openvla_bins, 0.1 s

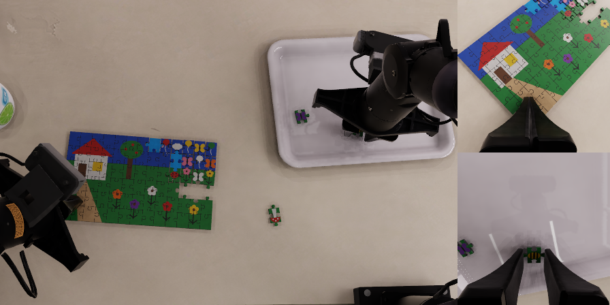R 185 -33 877, -10 28 96, 97 24 3, 23. L -206 69 818, 33 -7 94, 66 73 -18, 0. Camera 836, 9 -27 -96

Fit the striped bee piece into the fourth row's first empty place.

128 128 129 128 128 128 43 128 128 128 128 128 128 0
